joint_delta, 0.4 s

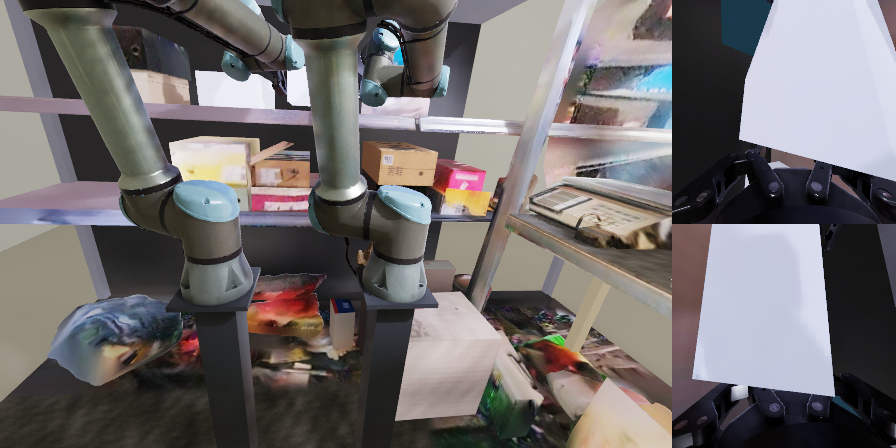R joints 66 -111 125 -169 -55 80, 545 -128 82, 91 24 -34, 35 0 94, 72. L joints 62 -104 113 -160 -83 -103, 573 83 85, 81 -31 -50, -53 1 -85, 72. Camera -565 -1 -2, 93 -10 -36, -8 -100 5

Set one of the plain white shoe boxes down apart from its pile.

R493503512488512494499 L491503511485502497501
